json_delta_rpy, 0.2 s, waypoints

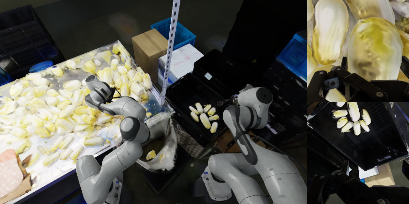R 344 -426 371, 45 1 -90, 2 100 2, 87. L 581 380 92, -2 -7 -100, -96 28 0, 87. Camera -149 42 1242, 53 -3 -84, -9 -100 -3

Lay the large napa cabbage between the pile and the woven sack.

{"left": {"position": {"x": 0.1, "y": 0.2, "z": -6.0}, "rotation": {"roll": 0.1, "pitch": -0.3, "yaw": -0.1}}}
